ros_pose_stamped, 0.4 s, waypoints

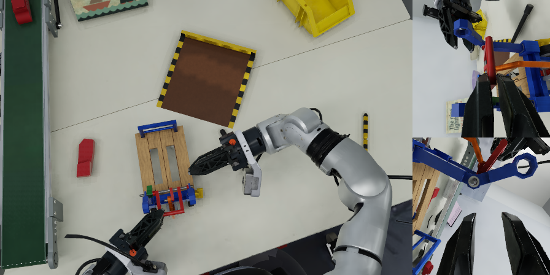R 293 -16 160, -6 98 -18, -44 13 89, 23. L 239 68 140, 52 -84 -16, -23 4 -97, 7. Camera 78 37 947, 32 -11 -94, -33 -94 0
right_pose: {position: {x: 0.2926, y: -0.0161, z: 0.1602}, orientation: {x: -0.192, y: 0.743, z: 0.630, w: 0.121}}
right_gripper: {position: 0.0234}
left_pose: {position: {x: 0.2388, y: 0.0684, z: 0.1404}, orientation: {x: -0.272, y: 0.712, z: -0.636, w: 0.121}}
left_gripper: {position: 0.0069}

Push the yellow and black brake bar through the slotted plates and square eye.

right_pose: {position: {x: 0.2823, y: -0.0479, z: 0.1688}, orientation: {x: -0.048, y: 0.690, z: 0.709, w: 0.137}}
right_gripper: {position: 0.0235}
left_pose: {position: {x: 0.2380, y: 0.0676, z: 0.1402}, orientation: {x: -0.266, y: 0.713, z: -0.638, w: 0.121}}
left_gripper: {position: 0.0000}
